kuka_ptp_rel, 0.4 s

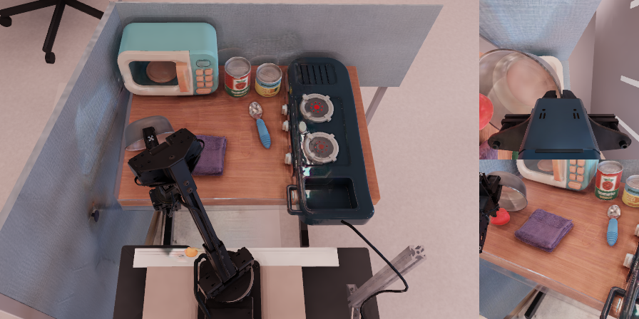R joints 37 27 56 16 -93 -91, 296 167 108, 92 34 17, -16 -7 98, 7. Camera -199 -7 891, 49 -2 -87, -1 -100 2

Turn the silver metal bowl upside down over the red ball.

PTP_REL {A1 3.47, A2 -3.26, A3 6.65, A4 3.74, A5 3.49, A6 0.53}
GRIP(22.0)
